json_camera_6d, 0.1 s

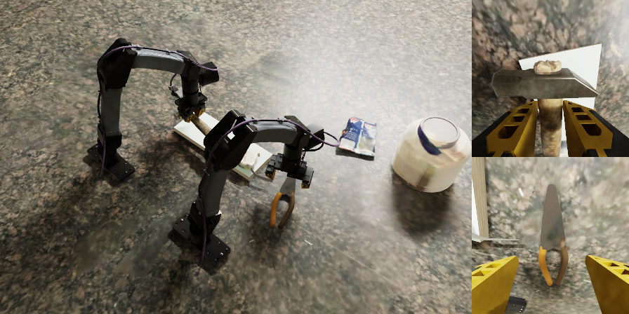R 172 77 1374, 1 63 77, 94 26 -22, 92. L -162 -148 1551, -3 65 76, 77 -47 43, 31. Camera 1172, 0 -64 -77
{"right": {"position": [0.172, 0.077, 1.374], "rotation": [0.343, -0.728, 0.594, 0.939, 0.260, -0.224], "gripper": 0.092}, "left": {"position": [-0.162, -0.148, 1.551], "rotation": [-0.639, -0.597, 0.485, 0.769, -0.471, 0.432], "gripper": 0.031}}

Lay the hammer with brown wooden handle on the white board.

{"right": {"position": [0.174, 0.083, 1.375], "rotation": [0.332, -0.724, 0.604, 0.943, 0.255, -0.213], "gripper": 0.093}, "left": {"position": [-0.158, -0.151, 1.545], "rotation": [-0.677, -0.564, 0.472, 0.736, -0.517, 0.437], "gripper": 0.000}}
